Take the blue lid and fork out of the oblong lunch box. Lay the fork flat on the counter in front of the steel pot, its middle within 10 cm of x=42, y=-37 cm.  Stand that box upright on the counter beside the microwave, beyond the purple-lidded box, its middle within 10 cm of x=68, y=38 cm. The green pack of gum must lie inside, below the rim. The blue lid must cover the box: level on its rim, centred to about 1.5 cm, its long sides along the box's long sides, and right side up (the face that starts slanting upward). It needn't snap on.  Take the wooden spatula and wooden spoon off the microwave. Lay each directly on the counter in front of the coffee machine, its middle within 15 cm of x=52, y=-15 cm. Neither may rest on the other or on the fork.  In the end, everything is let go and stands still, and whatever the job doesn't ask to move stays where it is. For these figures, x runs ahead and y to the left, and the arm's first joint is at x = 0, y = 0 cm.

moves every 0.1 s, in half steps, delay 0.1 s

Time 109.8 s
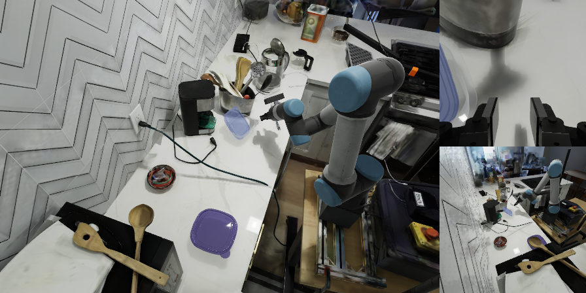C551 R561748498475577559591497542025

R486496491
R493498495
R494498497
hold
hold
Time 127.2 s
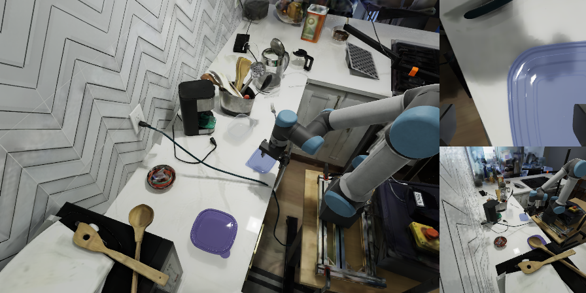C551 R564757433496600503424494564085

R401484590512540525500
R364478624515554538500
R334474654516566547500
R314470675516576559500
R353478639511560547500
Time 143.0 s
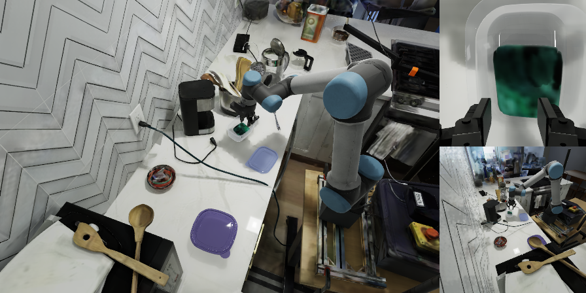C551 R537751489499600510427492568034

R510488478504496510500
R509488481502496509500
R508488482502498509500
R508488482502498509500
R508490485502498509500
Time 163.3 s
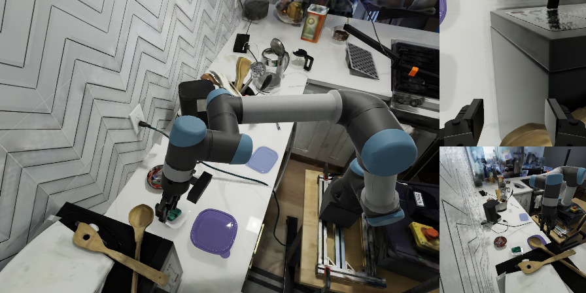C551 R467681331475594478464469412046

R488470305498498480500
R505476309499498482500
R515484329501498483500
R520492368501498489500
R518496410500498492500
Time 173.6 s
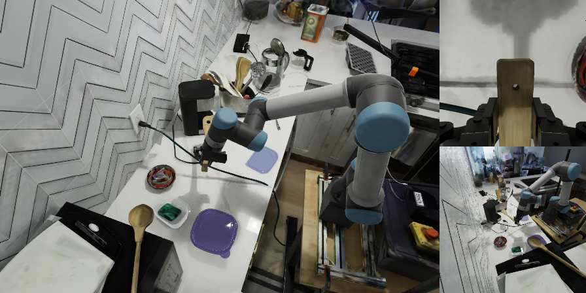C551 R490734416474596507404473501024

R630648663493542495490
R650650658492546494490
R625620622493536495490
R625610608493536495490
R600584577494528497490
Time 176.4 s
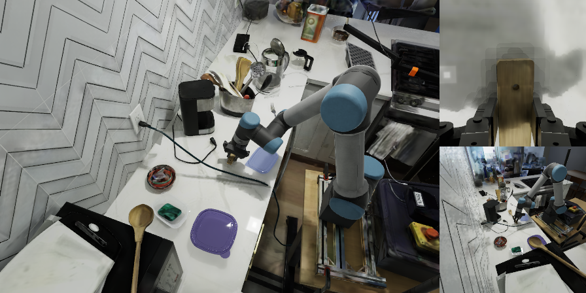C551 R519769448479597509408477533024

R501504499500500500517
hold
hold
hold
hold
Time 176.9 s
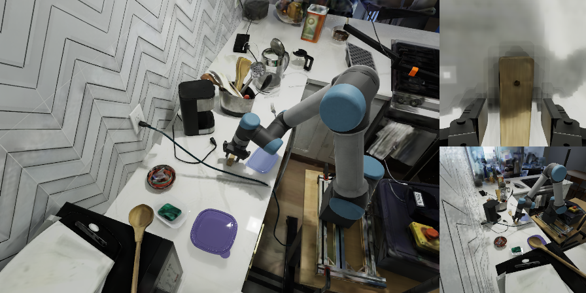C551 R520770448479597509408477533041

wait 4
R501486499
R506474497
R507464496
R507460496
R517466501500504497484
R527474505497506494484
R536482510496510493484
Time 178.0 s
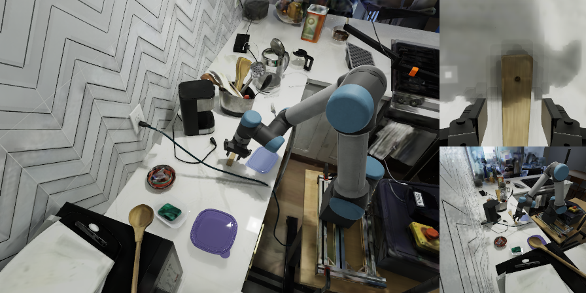C551 R521766448479597509408478533041

R545486513495512491490
R549490515493514490491
R546490515493514490500
R547492516493514490500
R547492516495514488500
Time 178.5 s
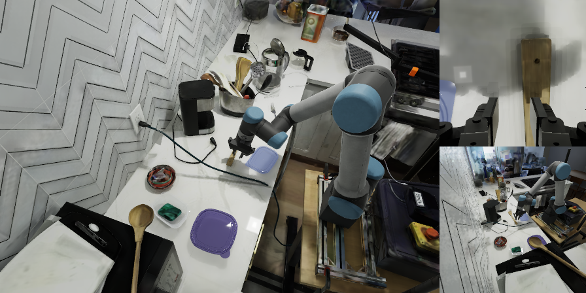C551 R527764449484599507409483538025

R547492516495514488500
R547492516496514490500
R545492516495514491500
R543492515495514491500
R536492513496512493500
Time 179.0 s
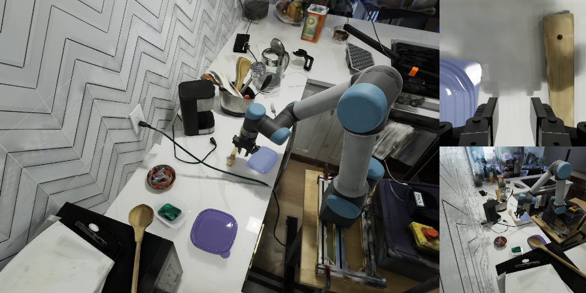C551 R533763451490599505411489545025

R533494513496510493500
R532494511496510493500
R529494511497508494500
R528494510497508494500
R525496510497508494500
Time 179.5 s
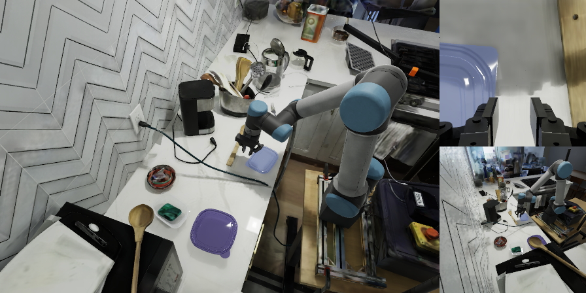C551 R538762452494600503413493549025

R522496510499508496500
R521496508499508496500
R518496508497506497500
R517496506497506497500
R515496508
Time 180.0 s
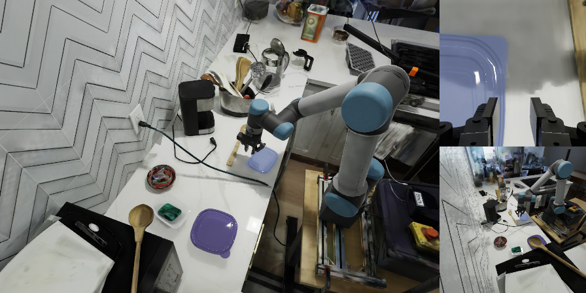C551 R541762453497600502415496552025

R514496506
R512496508499504499500
R511498506
R511498506500504497500
R510498505
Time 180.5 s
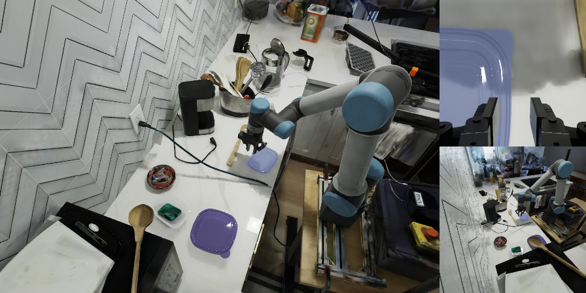C551 R543762453498600501416498554025

R510498505
R510498505500504497500
R511498506
R511498506
R511496506499504499500
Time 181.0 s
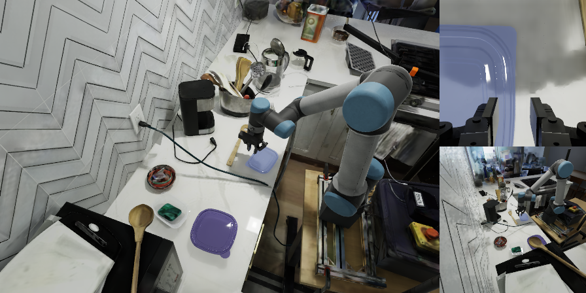C551 R544762454499600501416499555025

R511496506
R510496505
R507498505
R506498503
R503498503
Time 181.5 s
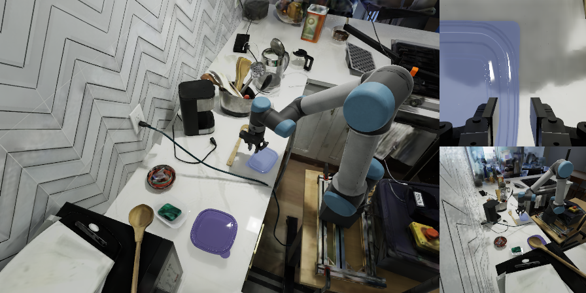C551 R545761454500600500417500556025

R503498503
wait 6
R504512504
R507522510
R511532515
R509530513
R507536510
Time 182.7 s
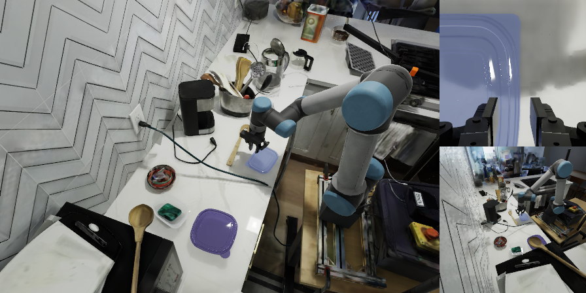C551 R546763455499600500417499556025

R504540507
R501534504
R501534501
R500532500
R500526500
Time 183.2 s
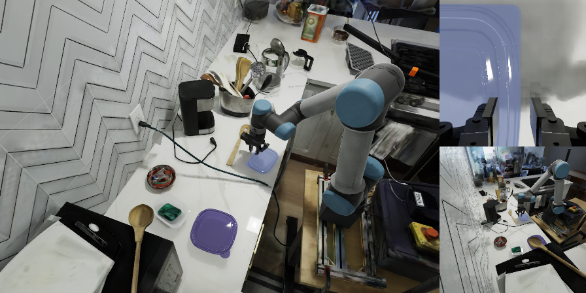C551 R547767457499600500417499556025

R500522500
R500516500499500499475
R500510500499500499475
R500506500499500499475
R500504500
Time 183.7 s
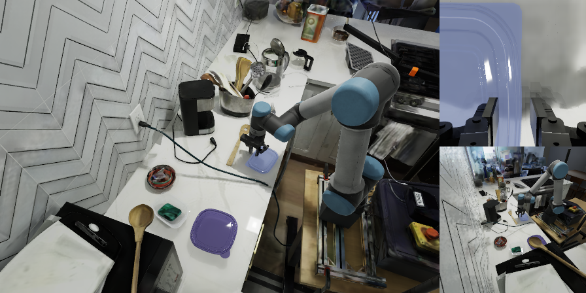C551 R547770456500600500417500556021

R499504501500500500483
R499502501500500500488
R499502501500500500488
R500502500500500500488
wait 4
R500490500
R500478500
R500466500
R499456501
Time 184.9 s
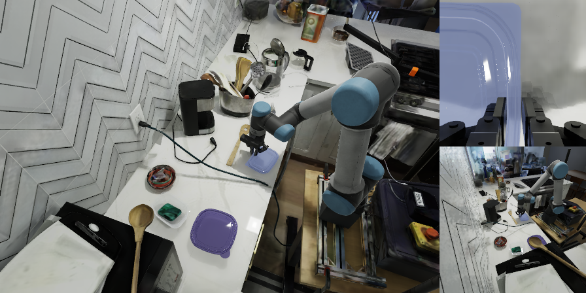C551 R547770456500600500417500556012

R499450501
R499448501
R499458501
R497456503
R497456503
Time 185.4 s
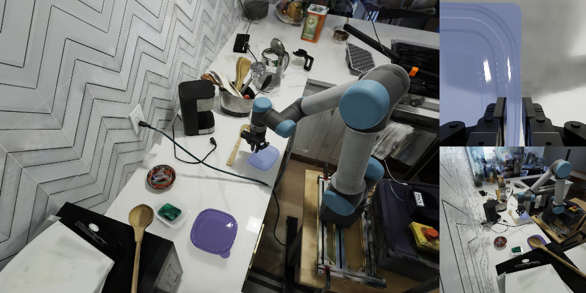C551 R547764456500600499417501556012

R497452503
R497448503
R497446503
R497444503
R497456503
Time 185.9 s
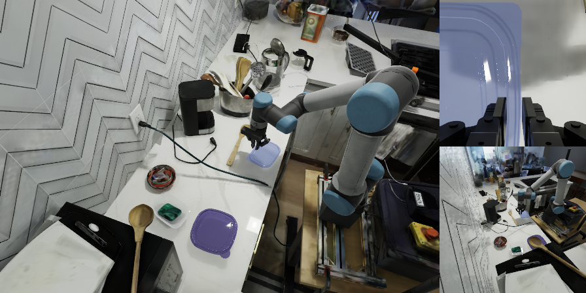C551 R547757456500600499417501556012

R497456503
R499454501
R499450501
R499448501
R497446503
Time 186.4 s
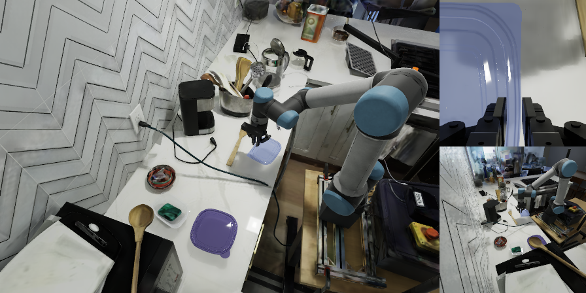C551 R547751456500600499417501556012

R497446503
R497456503
R497466503
R499478501
R499486501
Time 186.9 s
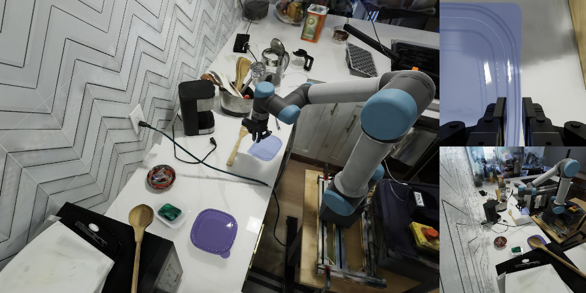C551 R547745456500600499417501556012

R499490501
R499492501
R499494501
R499496501
hold
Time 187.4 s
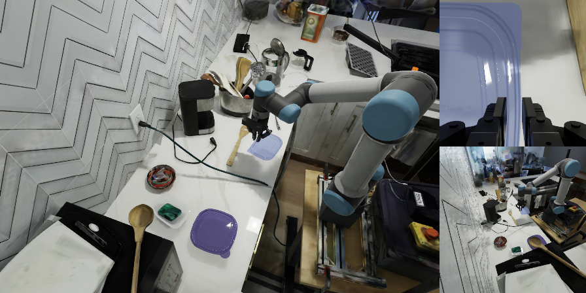C551 R547743456500600500417500556012

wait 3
R486500497500494500490
R448494485500478500490
R393486463500454500490
R328482427501428499490
R268480379500404497490
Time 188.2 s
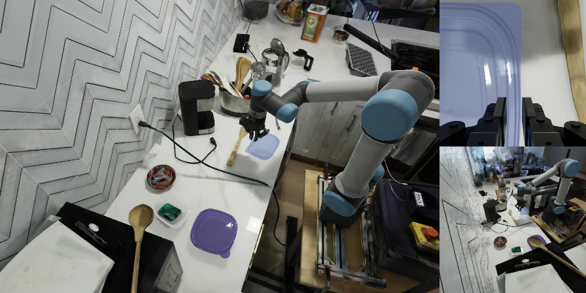C551 R541742455499600500413499549012

R304486392500418497490
R276490344500404497490
R337496375500428497490
R310500324501414499490
R358502359501434499490
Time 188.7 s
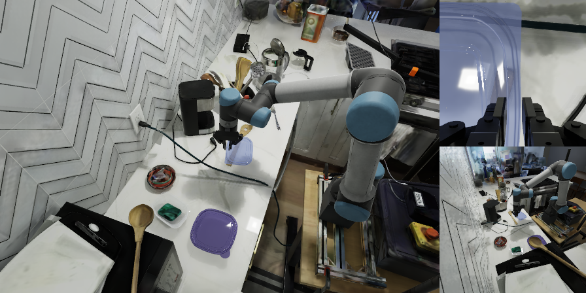C551 R510739438500600500400500507012

R333506305501418499490
R326512261501408499490
R361514297500424497490
R367518274500420497490
R390520284500428497490
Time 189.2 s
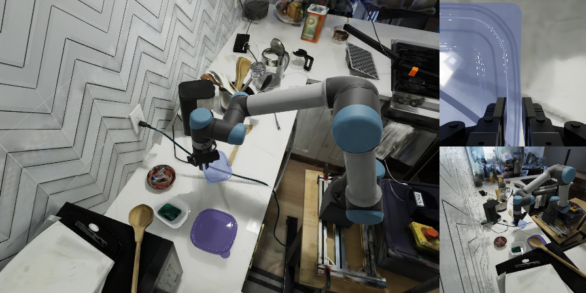C551 R486739410500600501406500466012

R415520315501440499490
R444516364501458499490
R469514415501474499490
R485510454501486499490
R494510476501492499490
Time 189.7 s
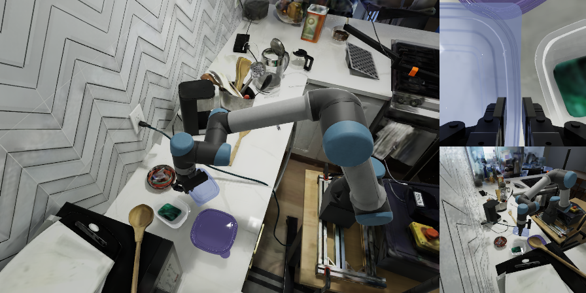C551 R473741385500600501419500442012

R498508489
R499508493
R502506496
R501504499
hold
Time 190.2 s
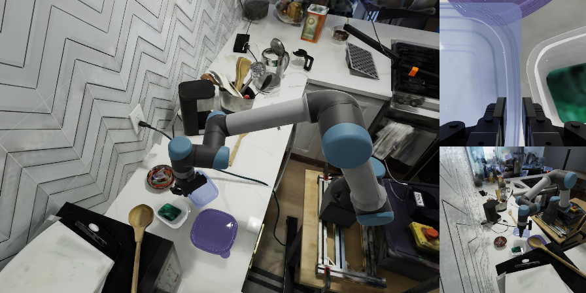C551 R473741383500600502420501440012

hold
R486502494499496499490
R452504474499486499490
R406512445497472500490
R368520412497456500490
R348528387497448500490
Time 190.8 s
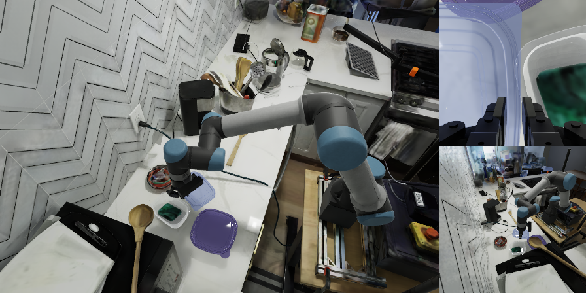C551 R468742380501600502424502435012

R351534378497446500490
R382532394497454500490
R420524424497468500490
R454514453499480501490
R476508473499490501490
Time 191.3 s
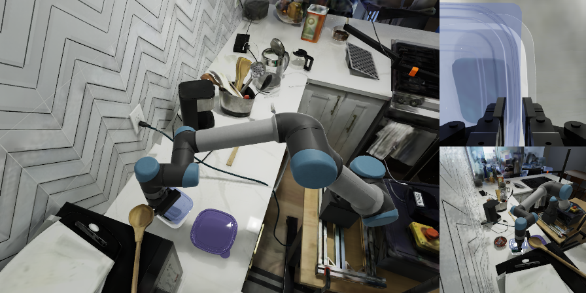C551 R448747365501600501442501419012

R488504487
R495500494
R497500497
hold
hold
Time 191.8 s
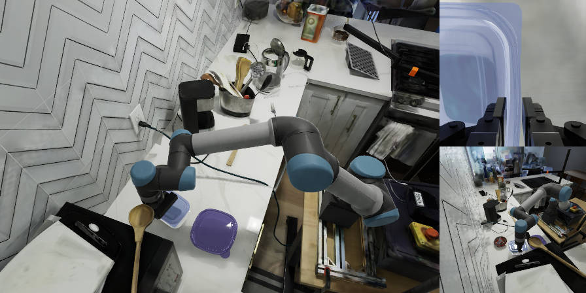C551 R446748363500600500444500417012

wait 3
R501512501
R501524501
R501536501
R501534501
R501534501
R501530501
R503524500500500500514
